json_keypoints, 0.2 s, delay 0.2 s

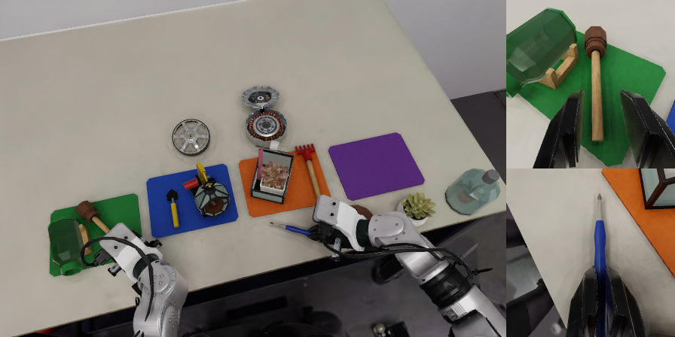R 276 -105 14, 36 66 -65, 88 -48 0, 9. L 333 268 42, 72 55 -41, 61 -79 1, 30. Camera 68 60 712, 47 -10 -88, -20 -98 0
{"right": {"points": [232.7, -185.0, 92.7, 263.3, -98.4, 14.1, 288.4, -112.1, 14.0]}, "left": {"points": [245.9, 201.1, 91.1, 347.9, 248.0, 41.8, 317.4, 287.4, 41.4]}}

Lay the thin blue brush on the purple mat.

{"right": {"points": [232.9, -186.3, 109.6, 268.2, -100.5, 32.7, 285.7, -110.1, 32.7]}, "left": {"points": [245.8, 201.2, 90.7, 347.8, 248.0, 41.5, 317.2, 287.5, 41.1]}}
